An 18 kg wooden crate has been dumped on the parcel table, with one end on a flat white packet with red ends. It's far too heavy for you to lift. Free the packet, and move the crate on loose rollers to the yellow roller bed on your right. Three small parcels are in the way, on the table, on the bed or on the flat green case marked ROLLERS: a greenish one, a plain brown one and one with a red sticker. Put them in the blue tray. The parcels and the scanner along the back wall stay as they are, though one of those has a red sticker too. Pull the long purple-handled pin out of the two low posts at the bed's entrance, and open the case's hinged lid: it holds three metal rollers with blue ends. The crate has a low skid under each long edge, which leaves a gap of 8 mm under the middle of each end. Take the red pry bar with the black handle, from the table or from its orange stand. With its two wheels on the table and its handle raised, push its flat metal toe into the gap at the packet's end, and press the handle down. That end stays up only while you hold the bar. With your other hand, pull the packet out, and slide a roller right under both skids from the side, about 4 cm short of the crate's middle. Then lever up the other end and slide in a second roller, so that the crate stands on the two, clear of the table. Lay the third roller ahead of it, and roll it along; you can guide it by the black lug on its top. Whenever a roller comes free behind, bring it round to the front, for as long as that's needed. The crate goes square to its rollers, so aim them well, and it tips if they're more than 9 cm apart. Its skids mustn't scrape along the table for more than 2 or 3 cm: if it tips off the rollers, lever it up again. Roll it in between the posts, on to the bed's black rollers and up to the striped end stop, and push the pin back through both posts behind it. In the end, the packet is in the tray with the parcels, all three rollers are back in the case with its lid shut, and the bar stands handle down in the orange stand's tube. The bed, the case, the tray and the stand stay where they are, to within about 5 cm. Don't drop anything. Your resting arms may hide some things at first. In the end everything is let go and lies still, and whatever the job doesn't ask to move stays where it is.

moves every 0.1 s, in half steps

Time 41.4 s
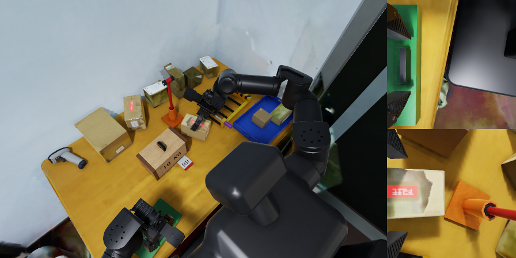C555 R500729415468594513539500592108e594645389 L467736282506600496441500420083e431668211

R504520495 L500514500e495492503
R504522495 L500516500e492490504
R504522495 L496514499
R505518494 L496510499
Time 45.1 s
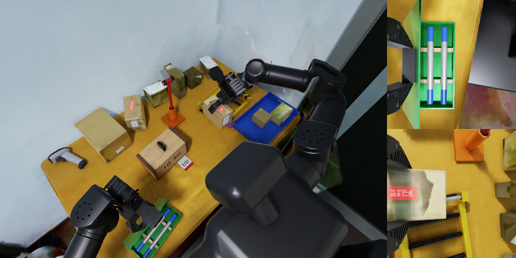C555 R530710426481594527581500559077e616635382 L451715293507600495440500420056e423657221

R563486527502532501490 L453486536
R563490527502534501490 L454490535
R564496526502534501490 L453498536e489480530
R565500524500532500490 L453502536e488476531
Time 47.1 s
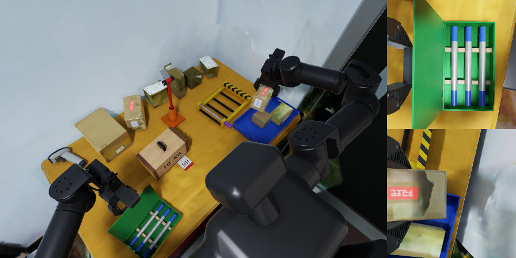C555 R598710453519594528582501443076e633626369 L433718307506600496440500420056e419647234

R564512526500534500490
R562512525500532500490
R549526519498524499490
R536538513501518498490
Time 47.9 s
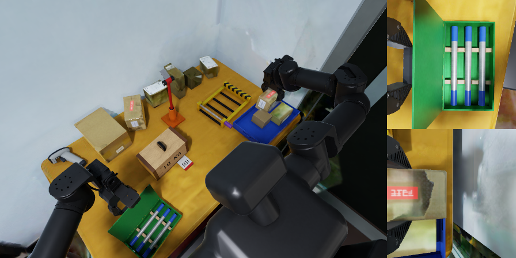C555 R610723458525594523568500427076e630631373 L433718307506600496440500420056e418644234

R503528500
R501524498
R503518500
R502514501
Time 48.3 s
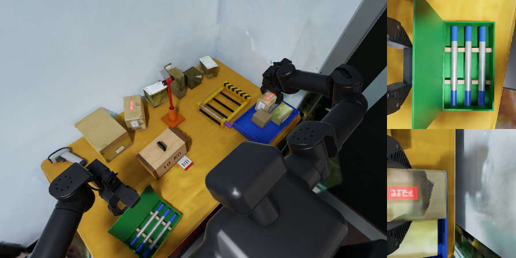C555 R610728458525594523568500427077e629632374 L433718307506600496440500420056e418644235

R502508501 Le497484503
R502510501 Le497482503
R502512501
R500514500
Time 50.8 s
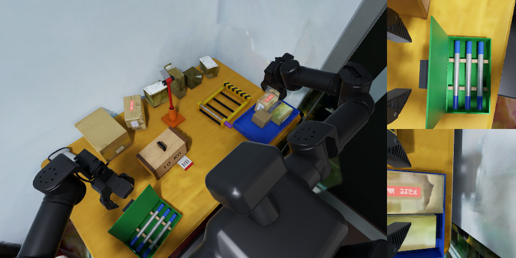C555 R608718456524593526572501431078e632628370 L433705313514599500444509418069e418639237

R440486460507462498463 L539494554514484470481
R447492457508462496481 L539494554515484468493
R451500456505462497493 L536494554514484467500
R457502458505462497500 L539494554514484467500
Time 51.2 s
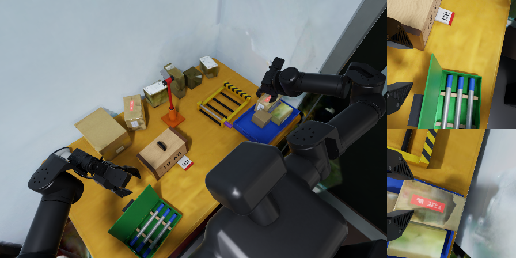C555 R596716448517591537589502454050e636623365 L441703325536592514458530414056e418641240

R462504464507460498500 L540496555514484467500
R467504468504460498500 L539496554514484467500
R474506472504462498500 L539496554514484467500
R476506478506462499500 L539496554514484467500
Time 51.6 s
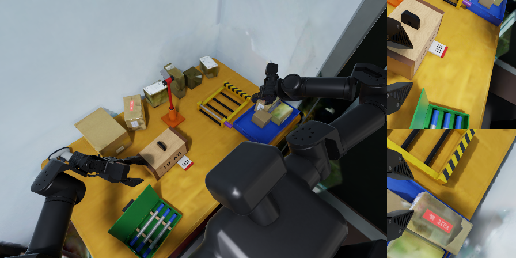C555 R589717443505589545598503482050e639619361 L450701337554579530478547415056e418646242

R479510478504462498500e504472485 L540496553514484467500
R479508478503462500500e502472488 L538496551514484467500
R477504481504462498500 L536494554512482469500
R478502485506462499500 L533494558509482469500e512544510
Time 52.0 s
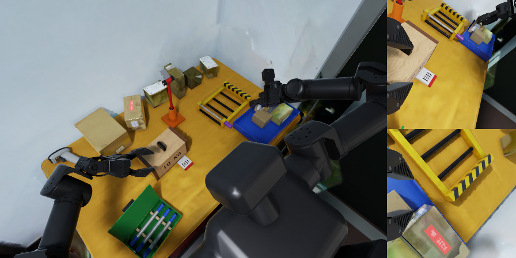C555 R583719439492588547599503511050e640615359 L457699349566561544501558419056e420652244

R475504483504462501500 L528492558508480471500e514544511
R479508481504464498500 L524490563507476469500
R475508477504464498500 L517490565504474473500
R470508473503466500500 L514490565501474473500
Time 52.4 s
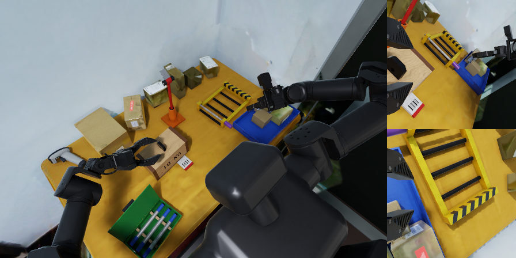C555 R577720435479586547592502538050e640613357 L461697363567544560528559424056e422659247

R464508471503470500500 L514488565500472474500
R458508469503472500500 L516488567500472474500
R449508464500476500500 L517486565500474474500
R443508462500478500500 L515486564499474473500
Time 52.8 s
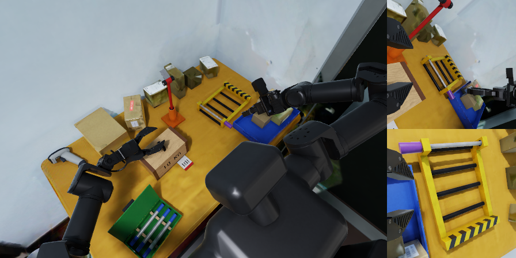C555 R569723428471586543584501555050e640613358 L463693378560532574554552434056e424663250

R435504463502478501500 L514486565499474473500e519536518
R431500465502480501500 L516488567500474474500e522538520
R431500465502480501500 L516484567501472473500
R431500465502480501500 L514486565501472473500
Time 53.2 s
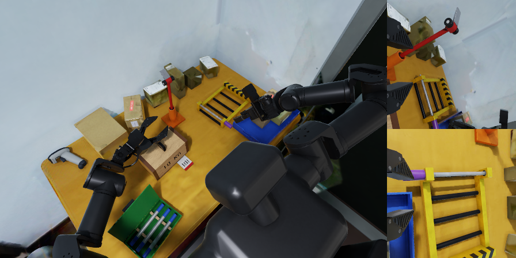C555 R556724421465585539575500566050e638616361 L464690392547521585576540448056e428669254

R443500469502482501500 L516486567499472473500
R450498475502486501500 L517488565497474475500
R473496489502492501500 L515482564496474476500
R484494497 L513486564493472477500
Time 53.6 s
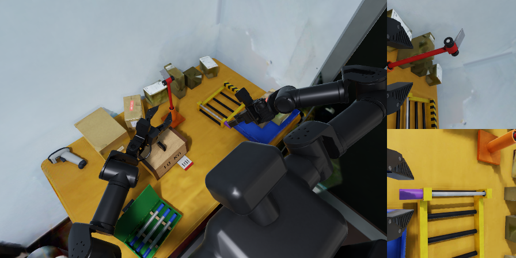C555 R549725416462585536570501572050e637619364 L466687407531516594591523466056e433673262

R495494503 L514482563492472478500e533522545
R495494503 L515484558489474481500e535518546
R496494502 L511486534494484488500
R497494503 L509488528495488491500
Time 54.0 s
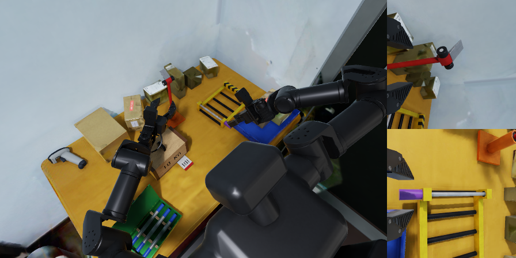C555 R549725416462585536569501572050e637619364 L467684417517519597597512481056e438675270

R497494503 L503494531490486490500
R497494503 L508488532492488491500
R497494503 L500488526493488492500
R497494503 L500494516497492495500
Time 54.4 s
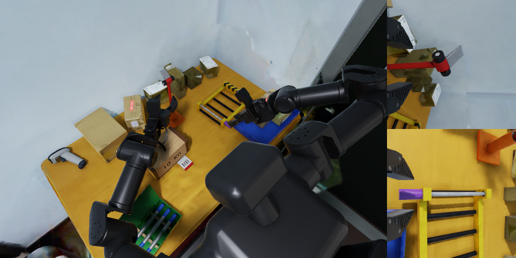C555 R549724416462585536569500572050e637619364 L468682422510524597599505489056e441674276

R496496502 L502496514498494496500
L500500513495494496500
L503496513495494496500
L502494514497494495500
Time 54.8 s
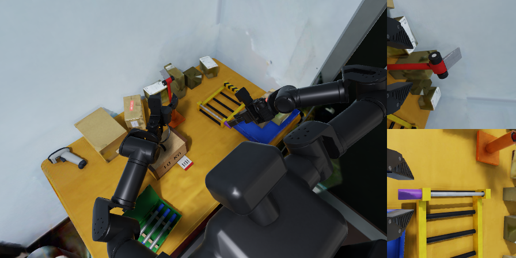C555 R549724417462585536569500572050e637619364 L469682424506526596600503493056e443674278

L502496514497494495500
L500498513495494496500
L501498508e497486510
L502498504e495488503
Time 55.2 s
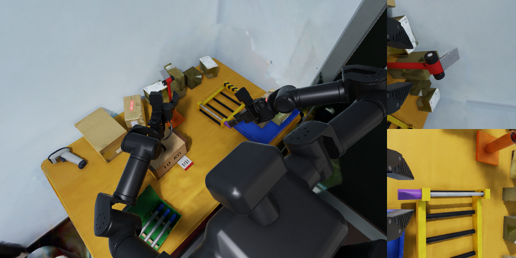C555 R549724417462585537569500572050e637619364 L469681426504528596600500496056e444672281

hold
L497504500
L497504500
L497504500
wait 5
R496516505 L502506510
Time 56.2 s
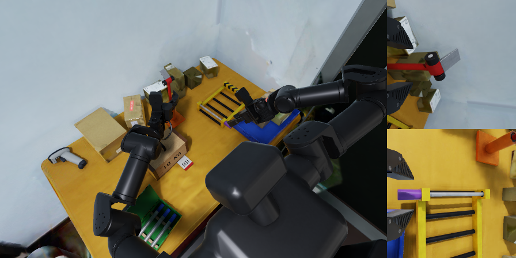C555 R548724417461585537569500572050e637619364 L468681427504528596600500496056e444672282

R491534508 L504510521500504500500
R495546506 L506512531
R499548502 L501512534500502500500
R500542503 L505512529
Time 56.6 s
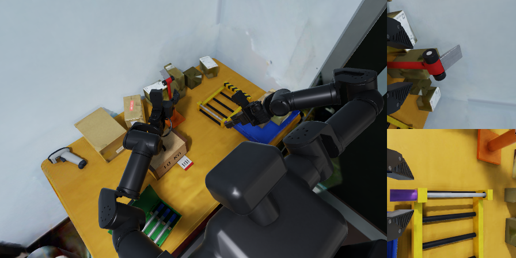C555 R546731419461584537569500572050e634624368 L469684433506528596600500494056e447670286

R502532501 L501508524
R503524500 L501506521e508482519
R506520499 L502504520e505480517
R506518499 L500504516
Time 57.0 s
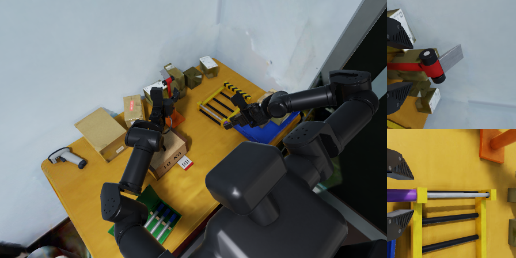C555 R545734420461584537569500572050e633627370 L469685437506528596600500494056e449668289

R506516499 L504502511500502500500
R505512497498500499460 L502502510
R507508495498500499460 L500502513
R507508495498500499460 L504502514
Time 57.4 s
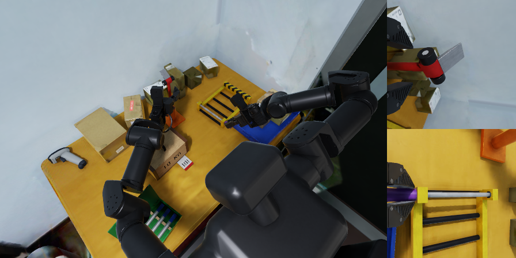C555 R545735420461584537569500572022e633627370 L470686439507528596600499493056e451667291

R505506497498500499477 L504500508
R505506497498500499479 L502498504499500502460e496488505
R505506497498500499479 L502498501499500502460e495488503
R505506497498500499479 L499496502502500501460
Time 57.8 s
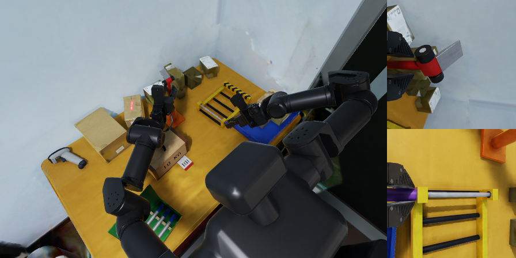C555 R545735420461584537569500572022e633627370 L470686440507528596600500493021e451665292

R505506497 L497500500502500501473
R505506497 L500502500500500500485
R505506497 L500502500500500500487
R505506497 L500502500500500500487
R505506497 L500502500500500500487
R505506497
R505506497
R505506497
R505506497
R505506497
R505506497
R505506497
R505506497
R505506497
R505506497
R512506489 L501490498
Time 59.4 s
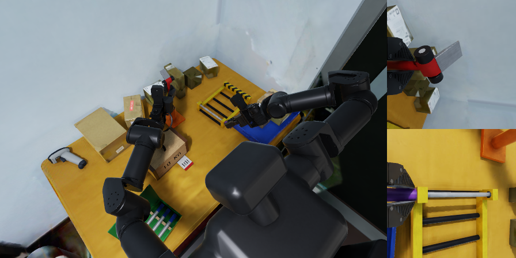C555 R545735420461584537569500573022e633627370 L470686440507528596600500493014e451665292

R521506481 L500478500
R534506468 L500456500
R541508461 L500434500
R548508456 L502416501
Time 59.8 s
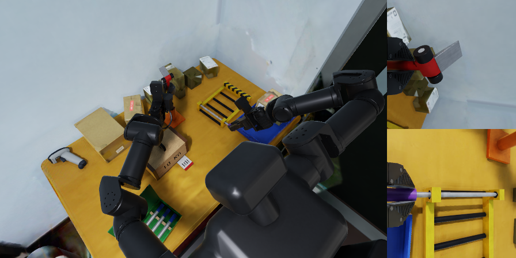C555 R551736415461584537569500573022e635623367 L470680439507529595600500493014e449662293

R552508452 L503410503
R557508448 L502406504
R558508447 L500406503
R538506466 L502438501
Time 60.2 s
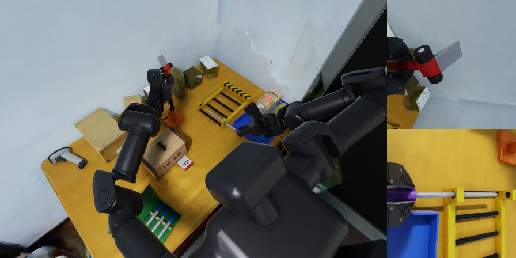C555 R560736406461584537569500573022e638616361 L470665439507529595600500493014e447656294

R536506468 L502438494504504501490
R544506458 L503430487504506498490e476464491
R538506466 L500430490507504498490
R539506465 L502458468513512500490
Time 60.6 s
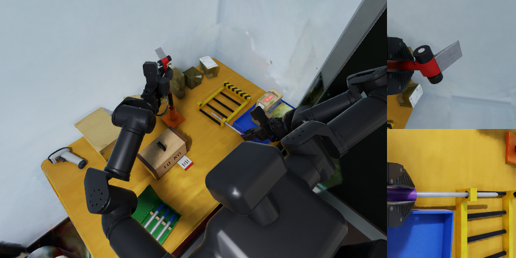C555 R566736400461584537569500573022e639612358 L470655437511526596599499489014e443652291

R549504455 L504478444515520497490
R557506446 L497484433515522497490
R557506446e497470487 L507480434518524497490
R554506449e495472491 L507476434518524497490
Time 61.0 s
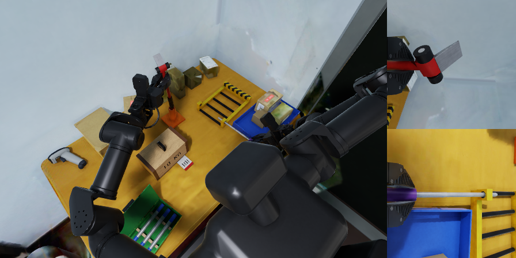C555 R575736391461584537568500573022e640607355 L470653424527515595596499473014e434657279

R557506448 L503480433517522495490
R552506452 L500476433518522494490
R548504456 L503478433516524493490
R538504466 L501478434516522493490
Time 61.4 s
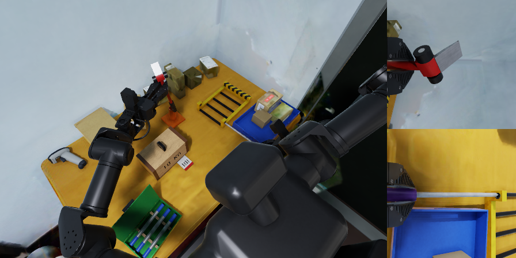C555 R584737383461584537568500573022e640603353 L470651410543504590590498457014e430661268

R532504477 L500476433516522493490
R517502485500494497490 L501478432515522491490
R508502491500484497490 L497478433516522490490
R499500494501474498490 L500476433516522490490e502528468
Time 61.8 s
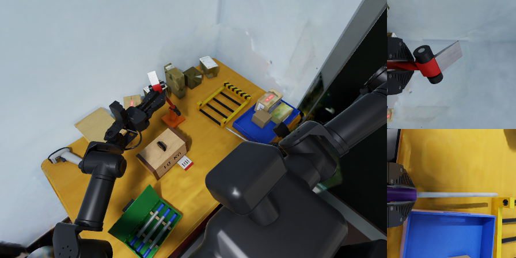C555 R586737379458585532562500579022e640602352 L470648396558492581581498442014e428665260

R496498499501468498490 L496478435514522488490e503526471
R496500499501464498490 L496476432514522488490
R494498501501464498490 L494478434514520488490
R494500501501466498490 L494482447512516492490
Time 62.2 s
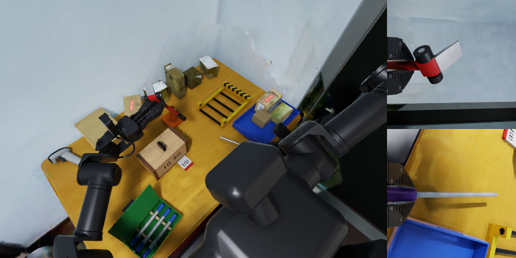C555 R584737377452585520539501592022e639601353 L470645382569480569570498429014e428669255

R494498501503466500490 L494484459511514493490
R494500498501464498490 L495486478507508495490
R491500498501464498490 L495490493
R490498500503464500490 L498490499
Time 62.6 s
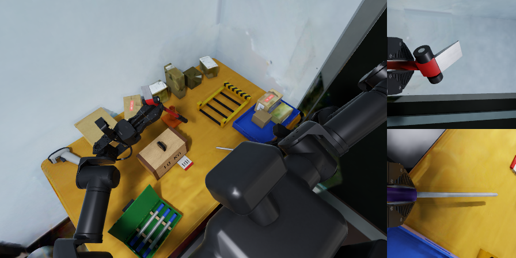C555 R583738375449586507513500599022e638601355 L469645378572477565567499426014e428670254

R491500498501464498490 L500490497
R490500500501464498490 L500490497
R490498500503464500490 L500490497
R490498500502466501490 L500488497
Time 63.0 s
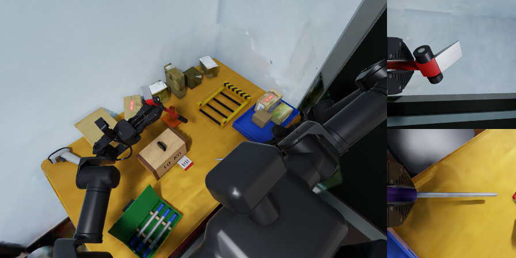C555 R581738373450586493486500599022e637603357 L469645378572477565567499426014e428670254

R490500500500466500490 L500488497
R490504500501468498490e489510520 L501492498
R490506500503472500490e491512521 L501492498
R494514498500482500490 L501492498
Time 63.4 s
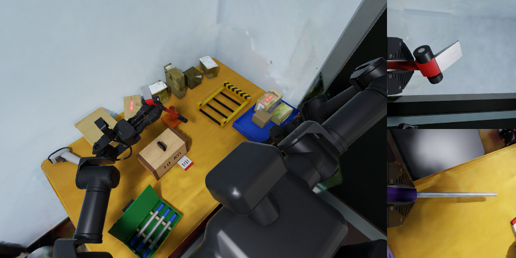C555 R580739372453587483465500594022e636605360 L469644378572477565567499426014e428670254

R496518502500492500490 L501492498
R497516503 L501492498
R499512502500498500490 L500492500
R500512503 L500494500
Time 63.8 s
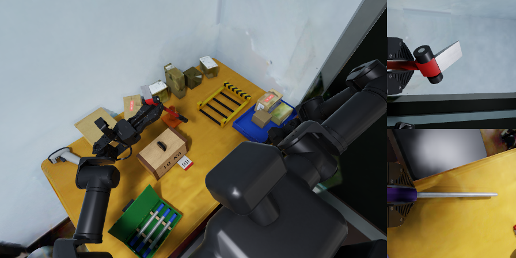C555 R579742372454587481463500593022e636608362 L469644378572476565567499426014e428670254

R499512502
R499512502
R502510501
R502506501
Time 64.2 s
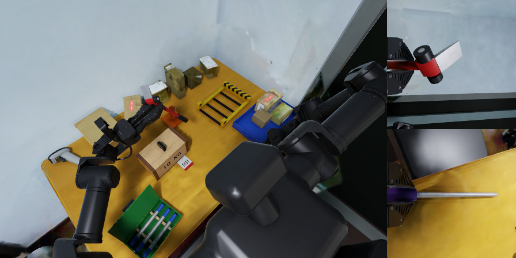C555 R579744372454586481462500593022e636610363 L469644378572476565567499426014e428670254

hold
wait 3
R499502504
R494502508
R485502516
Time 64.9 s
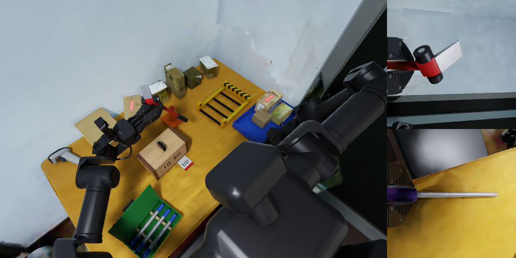C555 R578745373454586480463501593022e636611363 L469643378572476565567499426014e428670254

R476504527
R480504528
R500500500500500500490
R500500500
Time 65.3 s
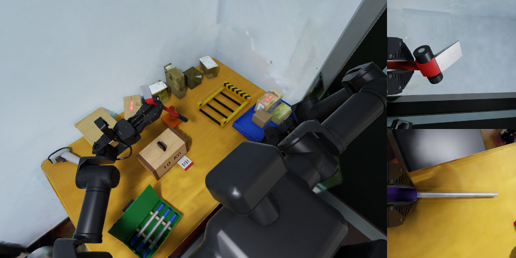C555 R576745375453586480462501593022e635612364 L469643378572476565567499426014e428670254

R512500489
R509500492
R507500495
hold
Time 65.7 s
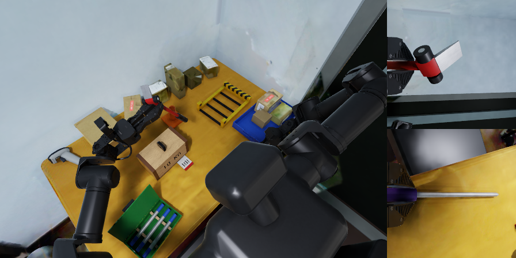C555 R577745374453586480462501593022e635612363 L469643378572476565567499426014e428670254

hold
R501498498498500499524
R501498498498500499524
R500500500500500500520
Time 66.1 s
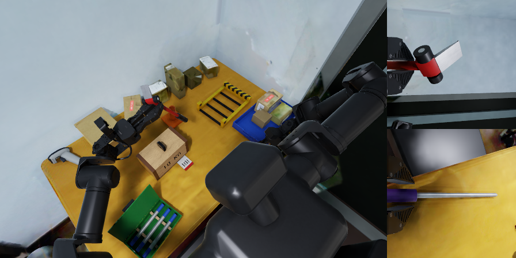C555 R577745373454586479462502593039e635611363 L469643378572476565567499426014e428670254

R500500503500500500508
hold
hold
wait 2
R499484502
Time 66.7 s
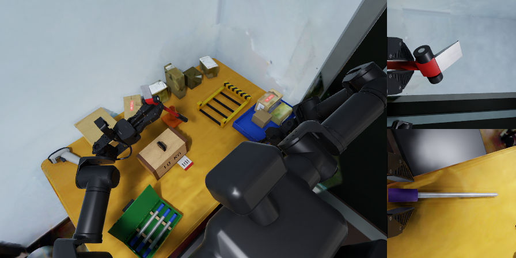C555 R578744373454586479463502593044e635610363 L469643378572476565567499426014e428670254

R497470500
R493446505
R491428505
R469438516499496507511
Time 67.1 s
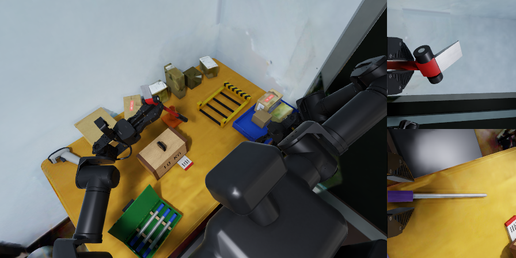C555 R576734373453586478462503593045e635603360 L469643378572476565567499426014e428670254

R447456521497494513511
R437464527497494516508
R437466527496492515500
R439466528496492515500
